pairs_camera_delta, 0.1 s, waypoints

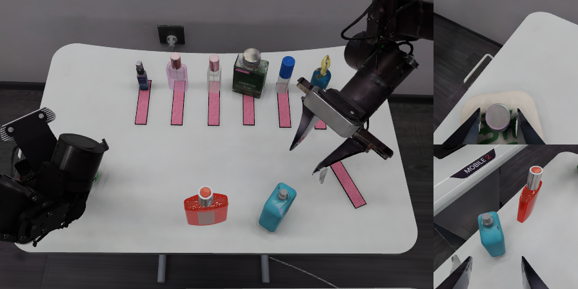R 140 16 602, -61 75 26, -66 -66 36, 47. L -284 11 684, -42 -38 82, 86 -44 24, 34. Camera 691, 1 -45 -89

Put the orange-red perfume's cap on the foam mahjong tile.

R: position x=-34 y=-13 z=-35 rotation rx=+4.4 ry=+3.6 rz=-1.9 grip=-1 | L: position x=+6 y=-6 z=-27 rotation rx=+0.3 ry=+0.1 rz=+0.1 grip=+1
